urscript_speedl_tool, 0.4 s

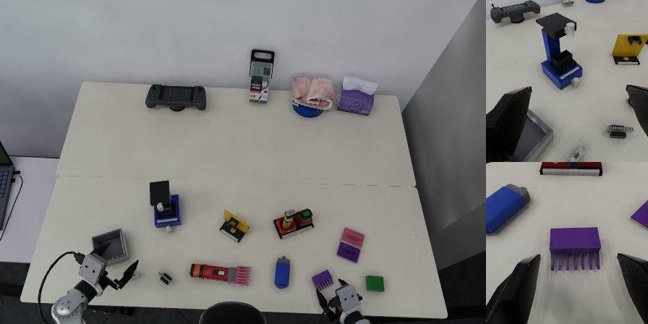R 258 1066 172, -35 50 79, 92 2 40, 66. L -290 920 225, 49 35 80, 85 0 -52, 82. Camera 1099, 1 88 47, 100 -1 0

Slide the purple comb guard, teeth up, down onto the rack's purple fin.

speedl(in_tool([0.001, 0.000, 0.000, 0.00, 0.00, 0.00]), a=5) # right
rq_move(53) # right
speedl(in_tool([0.000, 0.000, 0.000, 0.00, 0.00, 0.00]), a=5) # left
rq_move(0) # left
